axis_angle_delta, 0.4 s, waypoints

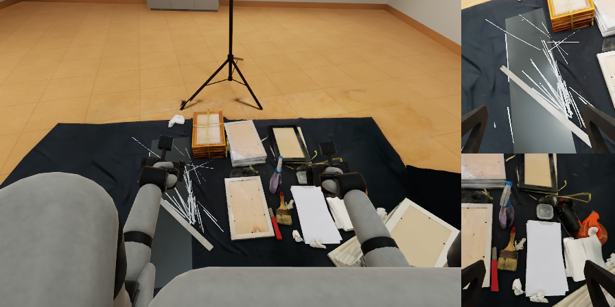R 589 -277 468, 75 -11 -65, 1 -98 18, 89. L 596 281 479, 75 14 -65, 0 -98 -21, 89. Base. Camera 64 60 1090, 70 -1 -71, 0 -100 1

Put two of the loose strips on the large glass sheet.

base: 1.9 -0.4 0.2
